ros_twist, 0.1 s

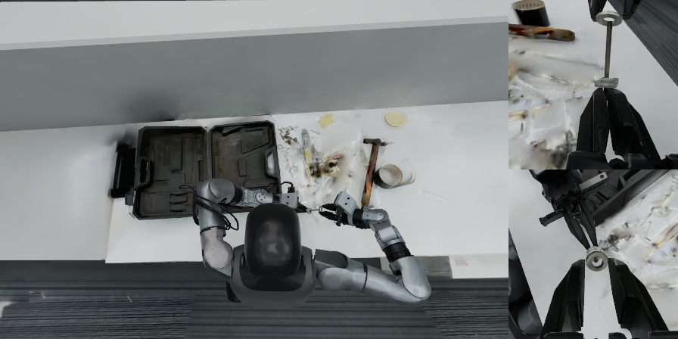R 173 -172 133, 27 76 -59, 84 -48 -24, 20. L 181 -119 81, -14 -93 -33, -99 14 1, 3. Camera -2 44 1022, 33 2 -94, 3 -100 -1

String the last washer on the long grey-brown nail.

right_twist: {linear: {x: 0.002, y: 0.003, z: -0.008}, angular: {x: 0.00, y: 0.00, z: 0.00}}
right_gripper: {position: 0.007}
left_twist: {linear: {x: 0.000, y: 0.000, z: 0.000}, angular: {x: 0.00, y: 0.00, z: 0.00}}
left_gripper: {position: 0.000}
